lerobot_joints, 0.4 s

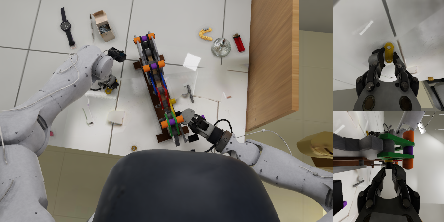R joints -31 -38 -17 -99 -129 37 2, 356 -21 161, 44 90 -2, 2 1 100, 18. L joints 24 -58 -9 -56 17 0 -67, 478 278 12, 0 0 -100, -40 -91 0, 22. Camera 177 14 1030, 21 2 -98, 11 -99 0
{"right_j1.pos": -31.1, "right_j2.pos": -37.7, "right_j3.pos": -17.0, "right_j4.pos": -99.5, "right_j5.pos": -129.5, "right_j6.pos": 36.8, "right_j7.pos": 2.4, "right_grip.pos": 15, "left_j1.pos": 23.8, "left_j2.pos": -58.2, "left_j3.pos": -9.4, "left_j4.pos": -56.2, "left_j5.pos": 17.1, "left_j6.pos": 0.1, "left_j7.pos": -66.6, "left_grip.pos": 18}

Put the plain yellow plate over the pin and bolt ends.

{"right_j1.pos": -31.1, "right_j2.pos": -37.7, "right_j3.pos": -17.0, "right_j4.pos": -99.5, "right_j5.pos": -129.5, "right_j6.pos": 36.8, "right_j7.pos": 2.4, "right_grip.pos": 0, "left_j1.pos": 23.2, "left_j2.pos": -53.7, "left_j3.pos": -11.6, "left_j4.pos": -63.1, "left_j5.pos": 13.6, "left_j6.pos": 2.1, "left_j7.pos": -68.6, "left_grip.pos": 13}
